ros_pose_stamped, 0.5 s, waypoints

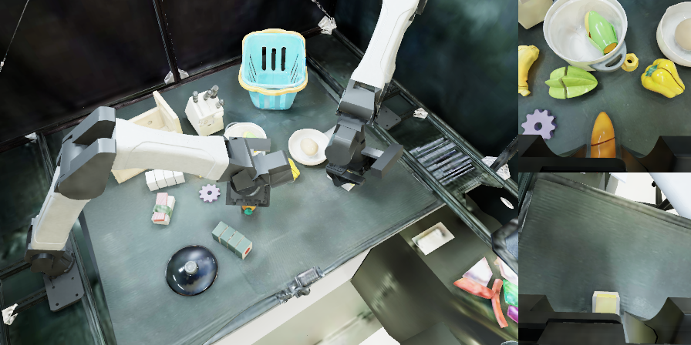R -156 -229 16, -32 -10 -94, -27 96 -1, 57. L -98 22 24, 41 -29 -87, -59 -81 0, 50. Camera -477 229 781, 48 -30 -82, -53 -85 0
right_pose: {position: {x: -0.1558, y: -0.2289, z: 0.0164}, orientation: {x: 0.131, y: -0.976, z: 0.029, w: 0.170}}
right_gripper: {position: 0.0571}
left_pose: {position: {x: -0.0983, y: 0.0224, z: 0.0242}, orientation: {x: 0.919, y: -0.298, z: 0.247, w: 0.078}}
left_gripper: {position: 0.0495}

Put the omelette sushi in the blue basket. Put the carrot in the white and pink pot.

right_pose: {position: {x: -0.1571, y: -0.2277, z: 0.0176}, orientation: {x: 0.131, y: -0.976, z: 0.028, w: 0.172}}
right_gripper: {position: 0.0267}
left_pose: {position: {x: -0.0983, y: 0.0224, z: 0.0242}, orientation: {x: 0.919, y: -0.297, z: 0.247, w: 0.078}}
left_gripper: {position: 0.0226}
